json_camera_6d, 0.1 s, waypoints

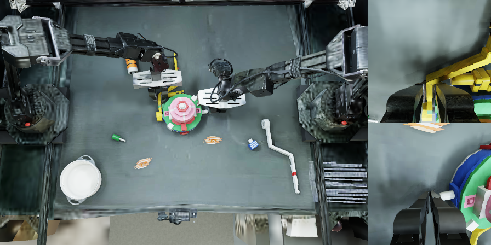R 89 -40 1016, -26 26 93, -96 0 -27, 0. L -81 -75 1023, 2 52 86, 100 -7 2, 6. Camera 990, 0 -24 -97
{"right": {"position": [0.089, -0.040, 1.016], "rotation": [0.074, 0.965, -0.251, -0.964, 0.004, -0.266], "gripper": 0.000}, "left": {"position": [-0.081, -0.075, 1.023], "rotation": [-0.073, -0.852, 0.518, 0.997, -0.073, 0.022], "gripper": 0.006}}

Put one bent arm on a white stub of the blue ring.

{"right": {"position": [0.090, -0.040, 1.016], "rotation": [0.081, 0.967, -0.242, -0.965, 0.015, -0.261], "gripper": 0.000}, "left": {"position": [-0.075, -0.075, 1.024], "rotation": [-0.082, -0.856, 0.510, 0.996, -0.084, 0.018], "gripper": 0.000}}
